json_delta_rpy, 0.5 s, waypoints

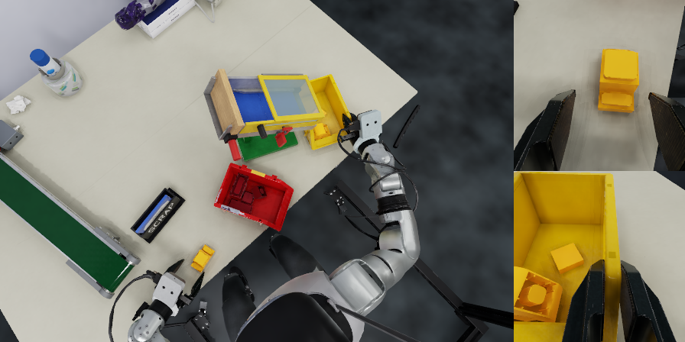R 279 -435 62, 90 -29 -32, -31 -95 -1, 10. L 207 109 34, 32 -77 -55, -92 -38 1, 54. Camera 136 -33 823, 21 -16 -96, -60 -80 0

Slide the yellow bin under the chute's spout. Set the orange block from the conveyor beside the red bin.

{"right": {"position": {"x": 0.1, "y": -0.1, "z": 0.0}, "rotation": {"roll": 0.1, "pitch": 0.0, "yaw": -0.3}, "grip": 0.00}, "left": {"position": {"x": 10.5, "y": 26.1, "z": 61.2}, "rotation": {"roll": -1.1, "pitch": -1.4, "yaw": 4.7}, "grip": 0.70}}
